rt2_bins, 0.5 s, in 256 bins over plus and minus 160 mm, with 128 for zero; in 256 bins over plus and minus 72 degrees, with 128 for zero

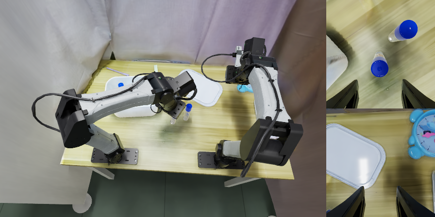R 312 -260 196, 48 -2 -88, -5 -100 0, 41. L 167 -9 162, 25 -19 -95, -56 -83 2, 53. Camera -187 26 833, 47 1 -88, 4 -100 2

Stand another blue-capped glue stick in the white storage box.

0 128 128 128 128 128 128 148 128 128 126 128 128 128 116
